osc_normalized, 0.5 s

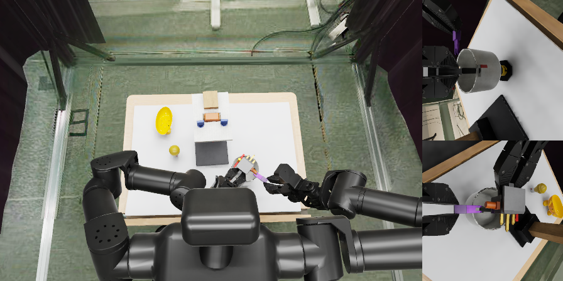R 248 -213 164, 31 41 -86, 79 -61 -1, 16. L 278 -102 190, 55 -46 -70, 65 76 1, 12. Camera 3 16 1334, 34 -1 -94, -2 -100 1

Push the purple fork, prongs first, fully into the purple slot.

[0.000, 0.000, 0.000, 0.000, 0.000, 0.000, 1.00, 0.006, -0.005, -0.068, 0.004, 0.009, 0.000, 1.00]
